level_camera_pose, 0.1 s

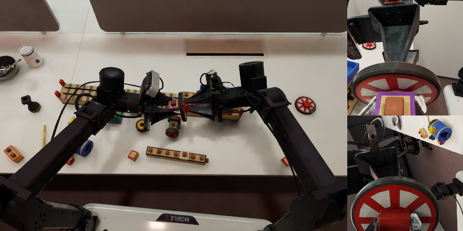R 44 579 312, -98 20 -6, 21 93 -30, 26. L 1 587 309, 98 17 -2, 1 -21 -98, 31. Camera 878, 0 90 44, 100 0 0
R511645328402520494521593470026 L500647327598517498501479402031

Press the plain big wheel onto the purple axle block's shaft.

R511645328402521494521593471038 L500647327598517497501478402000
